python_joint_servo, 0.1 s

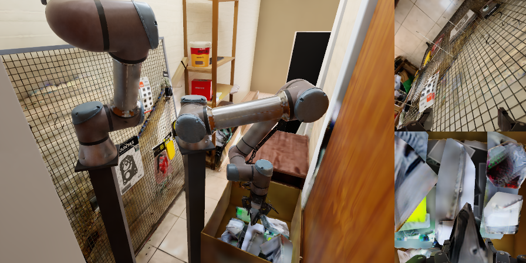R joints -200 -167 -135 31 92 -69, -218 -463 -132, 4 -1 -100, 64 77 2, 50. L joints -75 -53 -112 -76 83 14, 372 140 625, 50 0 -87, 0 100 0, 87. Camera -841 14 720, 85 -25 -46, -28 -96 0
right.servo_j([-3.482, -2.909, -2.353, 0.536, 1.607, -1.205])
right.gripper.move(0.050)
left.servo_j([-1.307, -0.929, -1.958, -1.323, 1.446, 0.240])
left.gripper.move(0.087)

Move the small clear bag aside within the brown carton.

right.servo_j([-3.317, -2.760, -2.431, 0.456, 1.639, -1.320])
right.gripper.move(0.010)
left.gripper.move(0.088)
